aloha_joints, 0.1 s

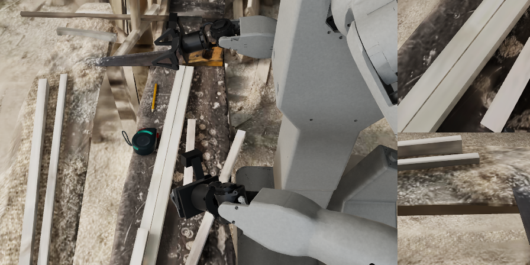R joints 30 -3 -2 126 -5 -25 1, 455 -237 142, 94 3 -33, 2 -100 -3, 89. L joints -39 44 6 -130 3 27 36, 348 237 115, 51 -53 -68, -82 -55 -18, 55. Camera 291 809 1024, 2 -64 -77, -100 -4 0
[-0.673, 0.775, 0.096, -2.265, 0.059, 0.469, 0.621, 0.61, 0.522, -0.059, -0.039, 2.195, -0.091, -0.442, 0.010, 0.99]

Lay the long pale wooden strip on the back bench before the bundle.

[-0.657, 0.888, 0.066, -2.251, 0.031, 0.429, 0.712, 0.62, 0.524, -0.059, -0.040, 2.201, -0.091, -0.446, 0.010, 0.99]
